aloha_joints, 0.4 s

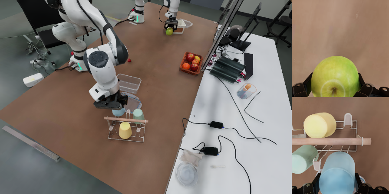R joints -22 23 -13 -96 12 117 29, 568 -870 211, 4 10 -99, -93 -36 -8, 64. L joints -10 14 -14 -131 7 146 45, 495 329 87, 1 1 -100, -96 -29 -1, 78. Camera 844 -1189 863, -20 56 -81, 90 43 8
[-0.178, 0.237, -0.246, -2.287, 0.130, 2.540, 0.777, 0.89, -0.385, 0.404, -0.221, -1.680, 0.217, 2.051, 0.515, 0.72]

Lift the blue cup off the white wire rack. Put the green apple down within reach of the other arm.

[-0.263, 0.170, -0.284, -2.337, 0.101, 2.521, 0.526, 0.43, -0.357, 0.324, -0.224, -1.652, 0.147, 1.938, 0.519, 0.28]
